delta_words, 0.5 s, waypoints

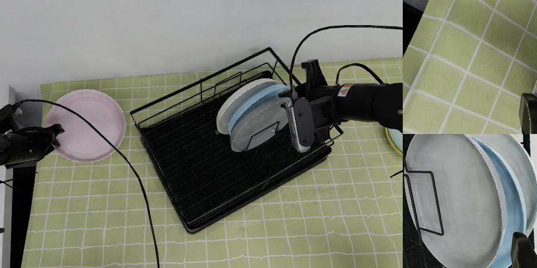R 166 494 306, -46 73 51, -27 -66 70, 16. L -350 645 276, 8 89 45, 83 -31 46, 4. Camera 732, 0 91 42, 100 0 0

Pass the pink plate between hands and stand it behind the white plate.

R left 6 up 40 away 16 tipnear 2 cw 4 tipleft 5 close 1 L left 3 up 85 away 55 tipaway 16 cw 2 tipleft 10 close 4
